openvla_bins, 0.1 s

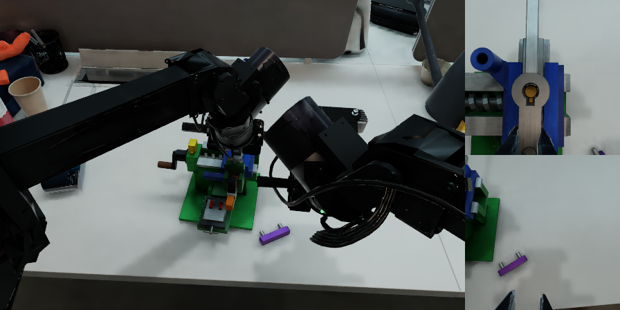R 122 46 501, 10 7 99, 99 9 -11, 20. L 10 -18 642, 8 22 97, 99 12 -11, 16. Camera 616, 0 -68 -73

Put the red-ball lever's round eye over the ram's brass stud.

128 128 128 128 128 128 57 128 129 129 128 128 128 0
